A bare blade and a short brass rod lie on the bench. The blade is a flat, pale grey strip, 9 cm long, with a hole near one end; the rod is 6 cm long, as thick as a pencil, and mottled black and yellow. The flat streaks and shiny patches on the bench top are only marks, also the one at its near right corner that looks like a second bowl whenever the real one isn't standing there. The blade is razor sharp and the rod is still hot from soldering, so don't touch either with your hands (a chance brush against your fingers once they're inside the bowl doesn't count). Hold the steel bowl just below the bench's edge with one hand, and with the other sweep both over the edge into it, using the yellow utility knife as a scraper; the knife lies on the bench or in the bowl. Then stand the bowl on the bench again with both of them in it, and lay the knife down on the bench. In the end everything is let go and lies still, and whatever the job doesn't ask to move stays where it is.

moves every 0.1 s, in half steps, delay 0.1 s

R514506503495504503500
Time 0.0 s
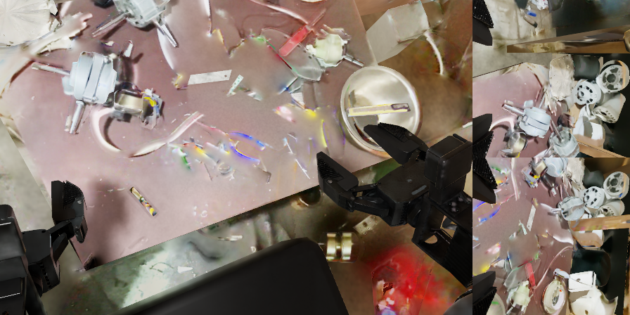C572 R575666302458558570586500551082e638597186 L464671280482561577597498524083e500618153

R526510504488508506500
R553520512479518510491e515506516
R572524519472524514491e519514525
R593530525466528513483
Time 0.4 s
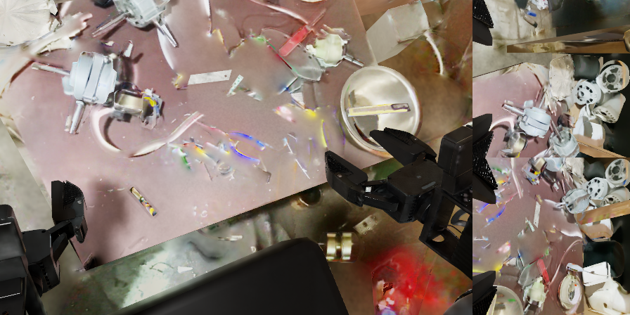C572 R581670302459563566590513543080e638598187 L464671280482561577597498524083e500618153

R604534528461534516486
R608532531461534516482e502548556
R613534534461534516488e518546574
R618538533460534515484
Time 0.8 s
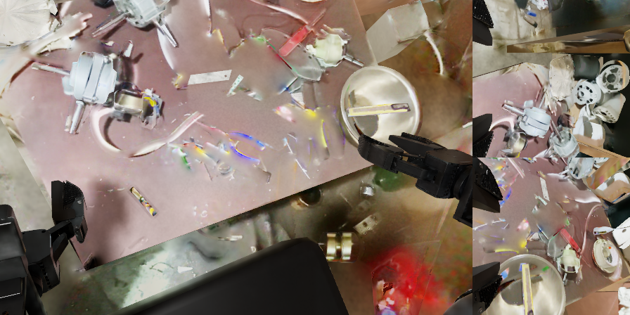C572 R599677305463576554593534515061e637606196 L464671280482561577597498524083e500618153

R614538532459536517488
R608538531461536518484e524532600
R606540530461538520488e545510601
R600546519461534518485
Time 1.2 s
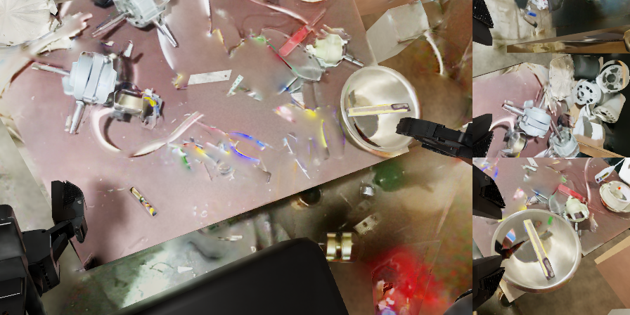C572 R620685310463585538587546481045e640615215 L464671280482561577597498524083e500618153

R582544517463530516489
R557532513475522513491
R539522509484514509495e548466534
R518512500491506504500e541468509
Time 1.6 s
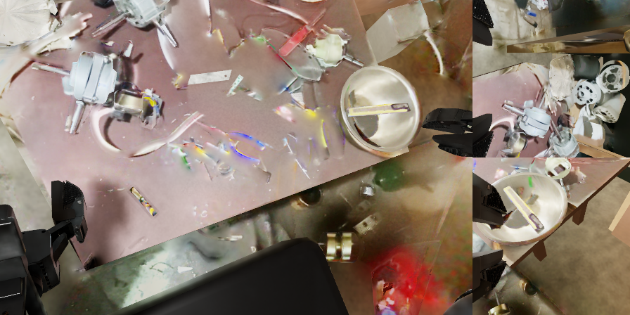C572 R634691314460588527576548456032e647614230 L464671280482561577597498524083e500618153

R513512489
R498506489
hold
hold
